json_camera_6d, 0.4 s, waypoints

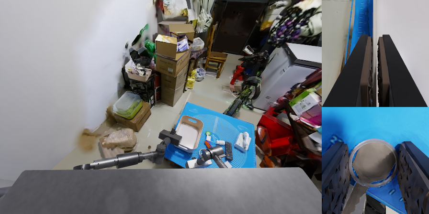R 241 451 799, 1 67 75, 98 -14 12, 27. L 114 208 892, 38 -8 92, 89 28 -34, 2. Base. Camera 912, -1 -66 -75
{"right": {"position": [0.241, 0.451, 0.799], "rotation": [-0.181, -0.733, 0.656, 0.983, -0.138, 0.117], "gripper": 0.027}, "left": {"position": [0.114, 0.208, 0.892], "rotation": [0.235, -0.955, -0.180, 0.895, 0.285, -0.344], "gripper": 0.002}, "base": [0.000, 0.000, 0.000]}

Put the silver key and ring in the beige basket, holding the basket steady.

{"right": {"position": [0.245, 0.350, 0.749], "rotation": [-0.350, -0.692, 0.631, 0.937, -0.262, 0.232], "gripper": 0.000}, "left": {"position": [0.114, 0.208, 0.892], "rotation": [0.234, -0.955, -0.181, 0.895, 0.285, -0.344], "gripper": 0.000}, "base": [0.000, 0.000, 0.001]}
